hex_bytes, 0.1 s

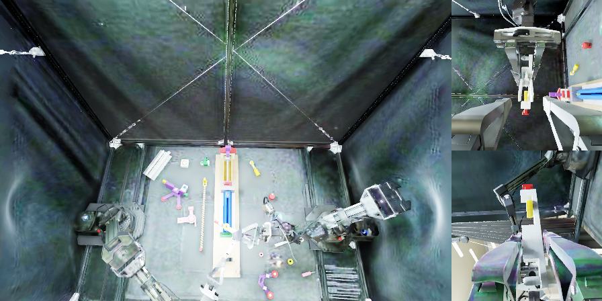R 71 929 137, -100 -1 2, -1 100 -1, 22. L 12 930 46, 51 0 86, 1 100 0, 40. Camera 1216, 2 89 45, 100 -2 0

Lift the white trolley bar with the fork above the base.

800800800800800800FFF80D7FB8677F37FC810521
